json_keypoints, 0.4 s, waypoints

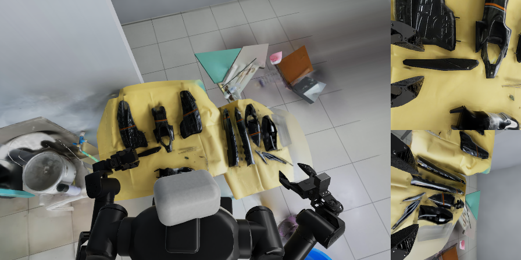R 270 -448 168, 76 31 -57, 36 -93 -2, 92. L 342 291 22, 38 -31 -87, -90 -33 -28, 48. Camera 69 -32 1204, 34 1 -94, 1 -100 0
{"right": {"points": [178.7, -484.8, 237.0, 249.5, -395.5, 169.4, 290.1, -500.2, 166.9]}, "left": {"points": [296.4, 328.8, 126.9, 311.2, 280.1, 12.9, 373.0, 302.6, 31.9]}}

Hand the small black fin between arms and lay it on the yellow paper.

{"left": {"points": [296.8, 329.0, 125.7, 333.5, 287.7, 18.7, 351.6, 294.3, 24.2]}}
